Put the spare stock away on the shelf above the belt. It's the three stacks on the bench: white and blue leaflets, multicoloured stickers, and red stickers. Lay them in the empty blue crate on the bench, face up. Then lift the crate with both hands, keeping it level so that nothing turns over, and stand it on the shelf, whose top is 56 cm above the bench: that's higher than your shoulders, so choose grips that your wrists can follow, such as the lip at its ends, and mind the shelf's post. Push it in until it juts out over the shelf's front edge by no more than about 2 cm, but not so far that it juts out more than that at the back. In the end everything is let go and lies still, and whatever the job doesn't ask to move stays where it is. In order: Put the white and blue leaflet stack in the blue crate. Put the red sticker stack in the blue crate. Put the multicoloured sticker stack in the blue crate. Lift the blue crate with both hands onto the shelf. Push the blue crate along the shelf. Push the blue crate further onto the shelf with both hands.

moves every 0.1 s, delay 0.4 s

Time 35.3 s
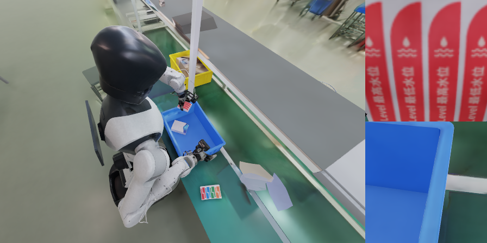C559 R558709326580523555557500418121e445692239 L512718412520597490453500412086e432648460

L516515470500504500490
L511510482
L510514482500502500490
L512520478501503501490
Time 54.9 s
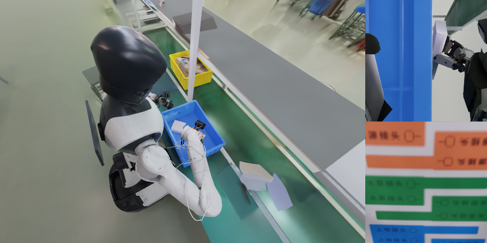C559 R532726345520593530584499446090e531667246 L486724426591501458502400501051e372689410

R491526498498497502490
R492532499497496502490
R490539497495496503490
R493526499497498502490
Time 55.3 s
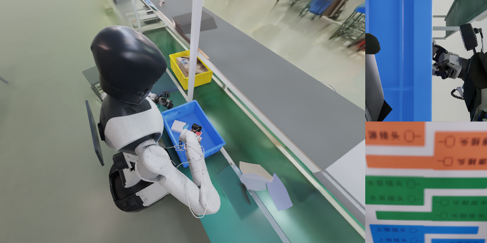C559 R528736345517595527586499450090e530670247 L486724426591501458502400501051e372689410

R495522499498498501490e494513503
R497522501499498501490e494514503
R495524499498498502490
R496519500
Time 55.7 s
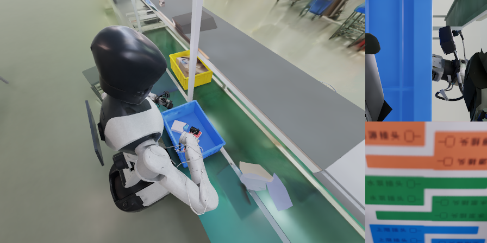C559 R525748344513596524589499454090e529674249 L486724426591501458502400501051e372689410

R497514500499499501490
R497512500498499501490
R498510501
R500500500500500500490
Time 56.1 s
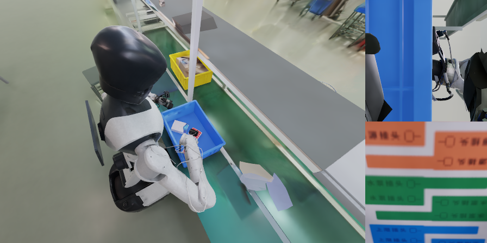C559 R525756344512597522590499456090e528678251 L486724426591501458502400501051e372689410

R500500500
hold
hold
hold
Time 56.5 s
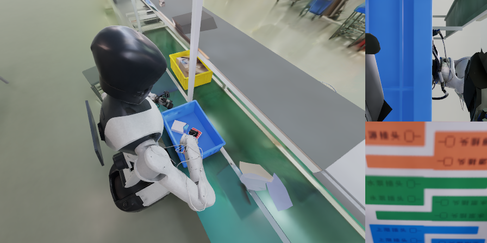C559 R525760344511597521590499457090e528679252 L486724426591501458502400501051e372689410

R502504502499500500490
R505507503
R506507502498500501490
R505505502
R504505502
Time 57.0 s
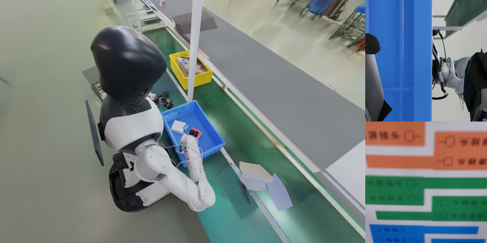C559 R525760344511597521590499456090e528679252 L486724426591501458502400501051e372689410

R503506502
R502507501
R500507501
R499504500500499501514
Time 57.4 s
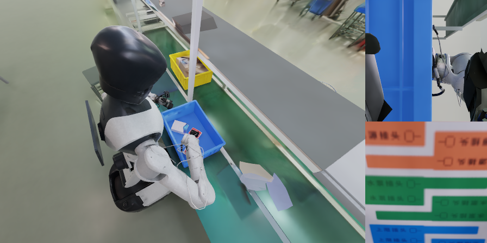C559 R527762344510598519590499457090e528680253 L486724426591501458502400501051e372689410

R498502500500499501513
R500500500500500500512
hold
hold
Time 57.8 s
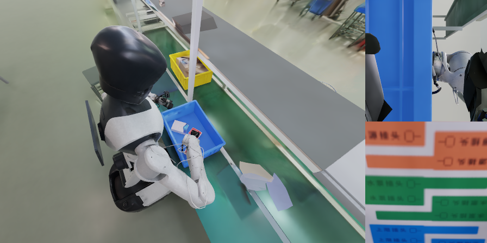C559 R528764345510598519590499457090e528681254 L486724426591501458502400501051e372689410

hold
hold
hold
hold
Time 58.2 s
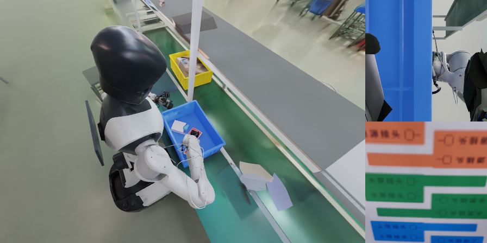C559 R528764345510598519590499457102e528681254 L486724426591501458502400501051e372689410

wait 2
R503485508501508499500
R507469516502515497500
R512456529506515500500
R516454534509514504500
R520456533511514506500
R520459529511513507500
R520462523512512508500
R520463521513511508500e494508497
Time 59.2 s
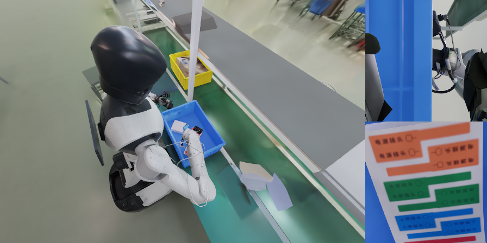C559 R531753351513597521580502440102e530681257 L486724426591501458502400501051e372689410

R518468514513511509500e490510493
R514471510514510511500
R515473504514510510491
R516474500514510509491
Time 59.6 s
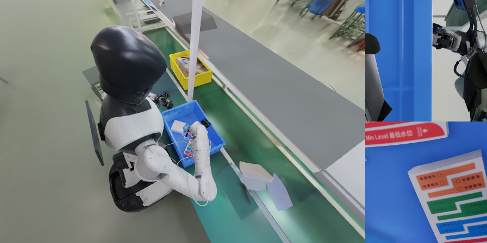C559 R539736362508594535567520429102e530681259 L486724426591501458502400501051e372689410

R514477495514509509487
R512478491514508509492
R511481486514508509488
R511482482515508509492
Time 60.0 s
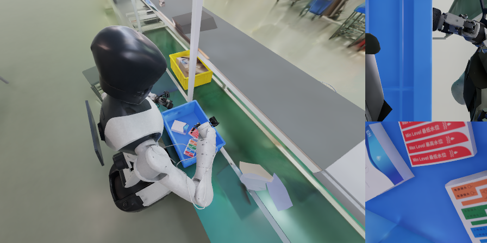C559 R546722366501584554550546427095e525684254 L486724426591501458502400501051e372689410

R509485477515508509488
R508488473514508508492
R506492467514508508488e461502470
R505494463515508508491e456502471
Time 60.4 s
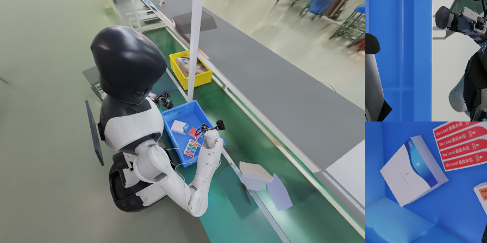C559 R550714362498572569537564433083e518686246 L486724426591501458502400501051e372689410

R502499476509505505495
R501502476507505504491
R500498470511506504492
R501501470509506505494
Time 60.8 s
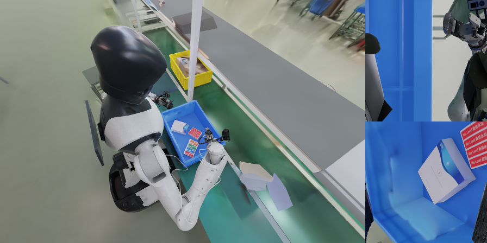C559 R554707349499552585521583449066e504686234 L486724426591501458502400501051e372689410

R498504470509505505490
R498504466511506504491
R499507464510507504494
R497509465509507504500
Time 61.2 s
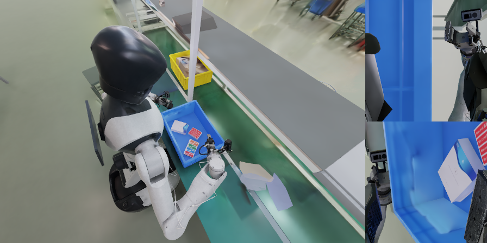C559 R554706341502542591515589458058e492687228 L486724426591501458502400501051e372689410

R496510464510507503500
R495512463510507503500
R498509477506504503500
R496512479506505502500
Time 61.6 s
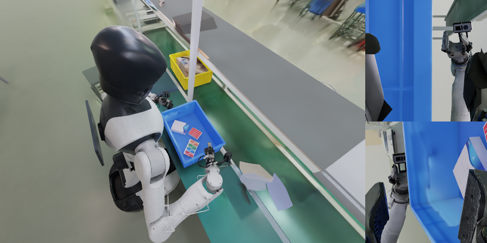C559 R553707326508527596508596472049e477688227 L486724426591501458502400501051e372689410

R493514475508506501500
R491520472508507503500
R494514481506505502500
R494514491504505501500
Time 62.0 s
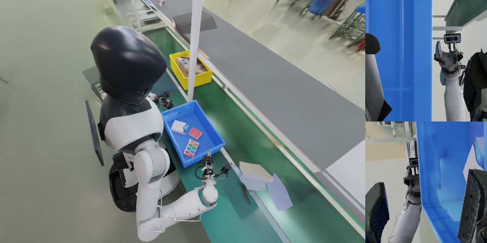C559 R552710315515516598504598483049e465689228 L486724426591501458502400501051e372689410

R494514498504505500500
R493516500504504501500
R495513500503503501500
R496510500502503500500
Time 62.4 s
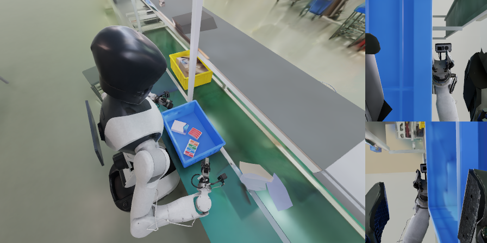C559 R549716308521508597501600491049e459691231 L486724426591501458502400501051e372689410

R497507500
R497507500502502500500
R497507500
R497508500502502500500
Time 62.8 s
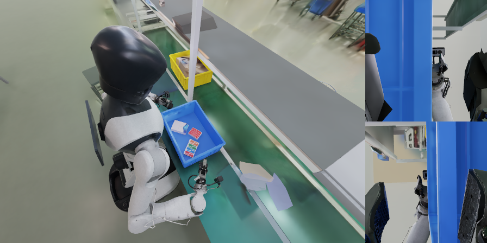C559 R547721307526504596500600496049e455692234 L486724426591501458502400501051e372689410

R498506500
R498503501
hold
hold
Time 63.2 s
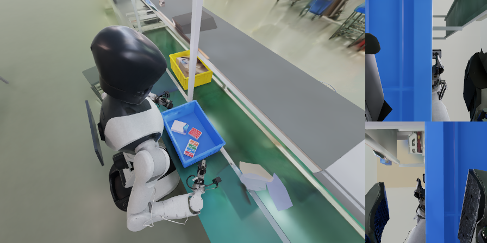C559 R546724307529502596501600498049e453693235 L486724426591501458502400501051e372689410

hold
R503499509 L509500496
R507500518 L518500493
R508499521 L522499491
R507498518 L519498493
R506498514 L515498494499500499500
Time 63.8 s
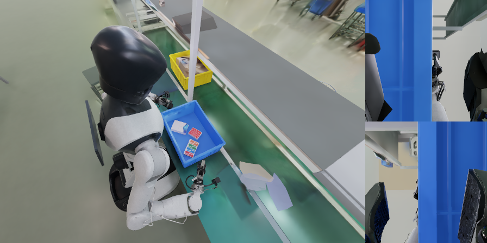C559 R546725308530502596501600498049e453694237 L487725426591502459502400501051e373690410

R504499508 L509498496
R503499507 L507500497
R503500507 L508500498
R503499508 L508500497
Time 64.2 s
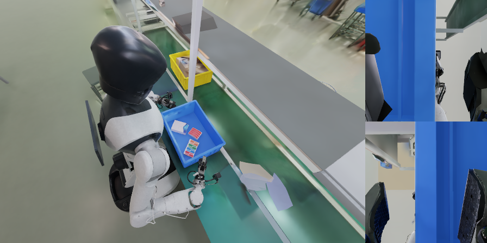C559 R548725315529501596501600498049e455697238 L494724423591501459502400501051e375692410

R503499508 L508500497
R503499508 L508500497
R503500507 L508500497
R502500506 L505500498
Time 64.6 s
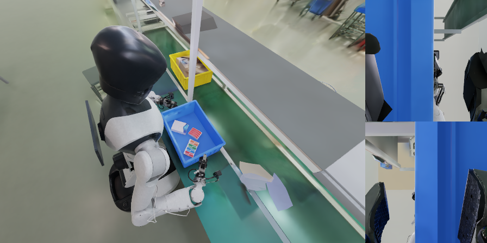C559 R549725317529501596501600498049e456698239 L496724422591501459501400502051e377693410

R500500505501500501460 L503500498500501499460
R498499504501500501460 L502499497500501499460
R498497504502499500464 L501497497500501499461
R497498504501499500482 L501497497500501499480
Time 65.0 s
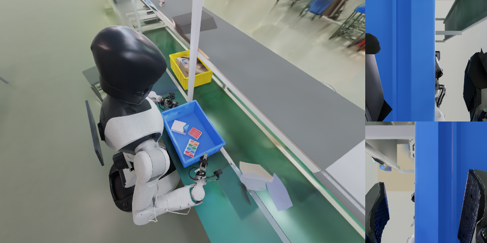C559 R551725319530502595501600498049e457698240 L499724422591501459501400501051e378694410

R497498503501499500485 L501498496500501500485
R497498503501499500485 L501498496500501500485
R497499503501499500485 L501498496500501500485
R497499503 L501498496
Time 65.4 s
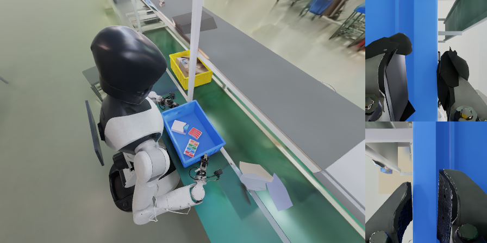C559 R551726319531501595500600498016e457699240 L499725422591501459501400501016e379695410

R497499503 L501498496
R497499503 L501498496
R497499503 L501498496
R497499503 L501498496
R497499503 L501498496
R497499503 L501498496
R497499503 L501498496
R497489503502499497490 L501488496501501496490
R497479503503499494490 L500478497502501494490
R499463503503498495490 L501462497502501494490
R500453503502498497490 L502452496501501496490
R501445503502499498490 L503444496501501497490
R502441503 L503439497
R503438504 L503436497501501497490
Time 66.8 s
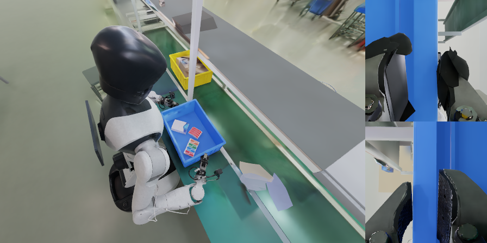C559 R551722319531499595503600500016e456698240 L499721422591499460499400500016e377694410

R504438504501498497490 L502437496
R504438504501498497490 L502438496
R503438504501498497490 L502438496501500497490e498496504
R502437503501499497490 L502437497e501498505
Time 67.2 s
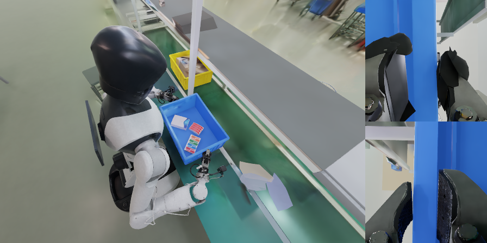C559 R553699320530498595503600501016e456695236 L500699423592498460498400500016e372689412

R502437503501499497490 L501436497
R501436503501499497490 L501435497501501497490
R500437502501499497490 L501436496502501497490
R499437501501499497490 L500436496502501497490
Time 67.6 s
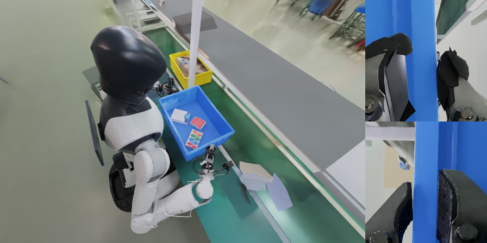C559 R554678321529499596503600501016e461693233 L501677423592498461498400500016e371686415

R498437501501500497490e535502501 L499436496502501497490
R498436500501500496490e539498500 L499436496502501497490
R497436500502500496490 L499436495502501497490e525499530
R497437500501499496490 L499437495503501497490e527494533
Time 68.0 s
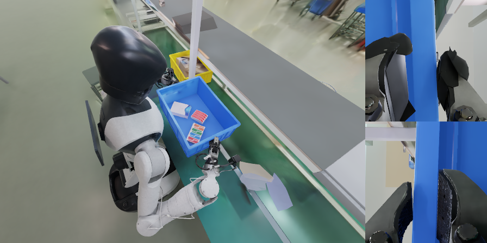C559 R555656322528499596502600501016e471693231 L501655424592498461499400501016e373685421

R497438500501499496490 L498437495503501496490
R497438500501499496490e537461482 L498437495503501497490
R497439500501500497490e531452479 L498438496502501497490
R497441500 L498439496502502498490e507454535
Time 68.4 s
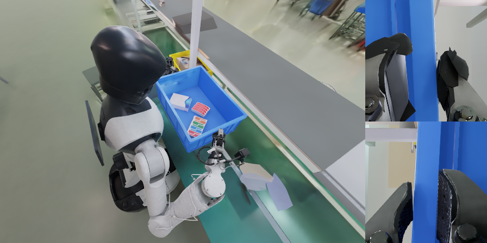C559 R556636322528498596502600501016e484690229 L501635424592498462499400502016e380683430

R497443500 L498442495502502498490e500446530
R499445495 L500445491503501498490
R501448491e512454490 L502449487502500498490
R505453487e507459492 L505453483
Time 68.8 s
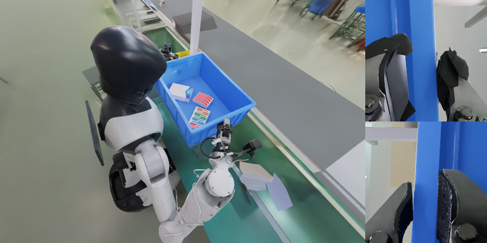C559 R556613322528497596503600502016e499676224 L502613424592497461498400501016e388674444

R508458486 L508458482
R515464488 L515465484
R521468490 L521469486
R528478492 L528479489
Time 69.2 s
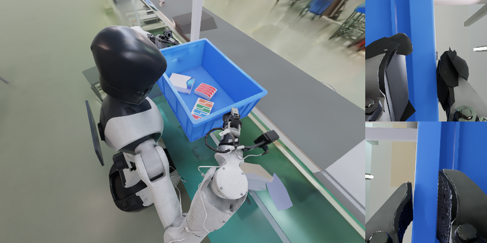C559 R557594319528498596504600501016e506659220 L503593421592497461497400501016e388653453

R532487494 L533487491
R522494498 L523495494
R522495498 L523496494
R528494497 L530495494
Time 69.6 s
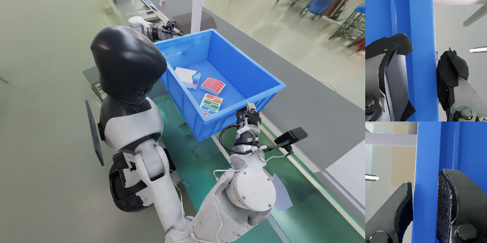C559 R566581314528497596506600502016e509646219 L512580416592497461496400500016e388629454

R526495497 L527496494
R526496499 L527497495
R530494499 L531495495
R530494500 L530494495
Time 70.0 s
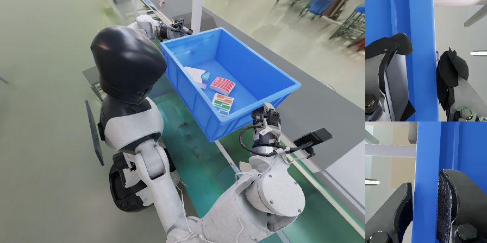C559 R578580312529497596505600501016e510639220 L524579414592497461497400500016e392613452

R531494503501499499490 L530495499
R533494506 L532494501
R533494507 L532494503
R531494511501499500490 L531494507
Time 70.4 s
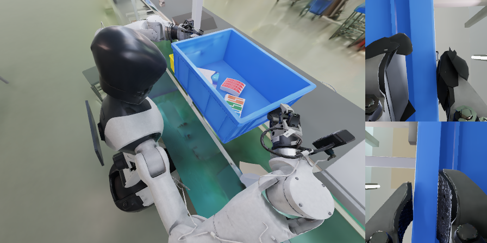C559 R588581312528498596505600501016e513632223 L534580414592498461497400500016e398603449

R531494515 L531493510500500498490
R531494516 L530493512
R530495517501499499490 L529493513e529498499
R528495517 L527493512501499498490e527500500
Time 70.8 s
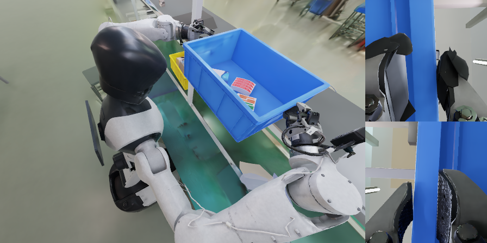C559 R602581314528498596505600501016e518622229 L547580415592498461498400499016e409595447

R524495514 L523493510
R519495512 L519493508
R515495510502499499490 L515493506
R512495508 L512493504
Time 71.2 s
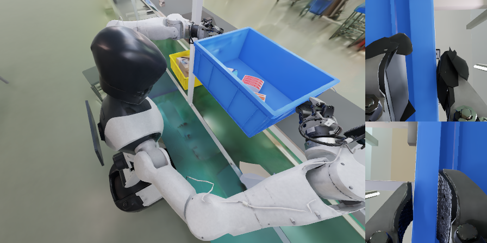C559 R616581321527498596505600501016e526614241 L560581421592499462498400499016e421593446

R509495507 L509492503
R505493505 L506491501
R503494503 L504492500499500497490
R502496502 L502494499499500497490
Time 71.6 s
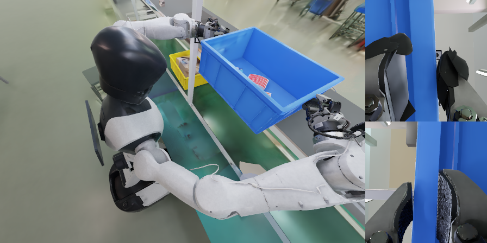C559 R623583324527499596504600500016e531612250 L567582424593499463499400498016e428593445

R501498503 L502495499
R501498503 L502495498
R501499502 L502497498
R501498502 L501495498
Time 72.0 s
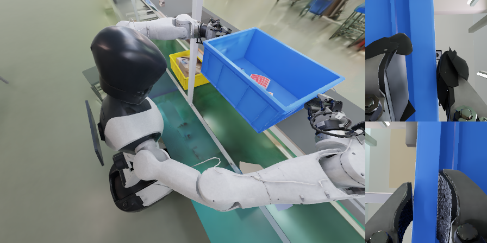C559 R626584326526499596504600500016e533613255 L570584426593499463498400499016e431593445

R500497502e503501505 L500494497
R500497502 L500494497
R500497501 L500494497
R500497501 L500494497
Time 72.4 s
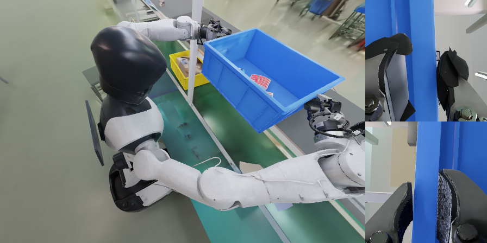C559 R627585326526497597505600501016e534613255 L570585426593498463497400499016e431594445

R500497502 L500494497
R500497502 L500494497
R500497501 L499494497
R499498501 L499495497
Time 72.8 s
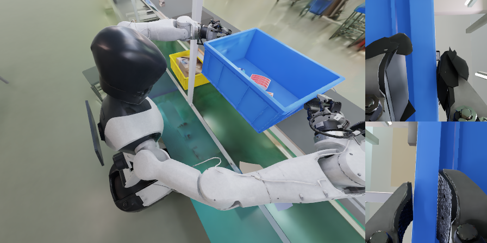C559 R627585326526497597505600502016e534614255 L570585427593498463497400499016e431594445

R499498501 L499495497
R499497501e501499504 L499495497
R499497501 L499496498
R499497501 L499497498
R498497501 L499497498
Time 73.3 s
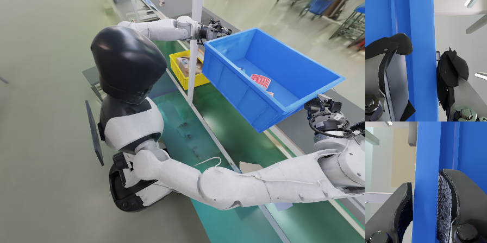C559 R627585326526497596505600502016e534614255 L570584427593497463497400499016e432594445

R498498501 L499497498
R498497501500499499528 L499497498500500499528
R498497501500499499528 L499498498500500499528
R498498502500499500522 L500500499501500500523
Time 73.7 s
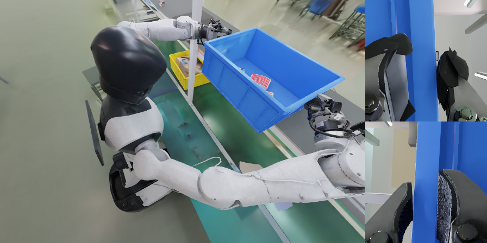C559 R627585326526497596505600502016e534614256 L570584426593497463497400499016e432594445

R499504502499499501506 L501505498501501502505
R499504502 L501507498
R499504502 L501507499
R499504502 L501507499
R488506493 L487509494
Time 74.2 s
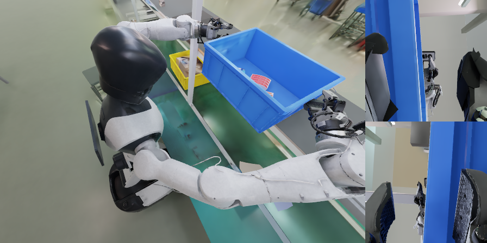C559 R627583326526496596506600503041e534613256 L570581426593495463494400499043e431594445

R477507484 L473510488
R477504484 L475511489
R477500484 L475510490
R473501482 L472510489
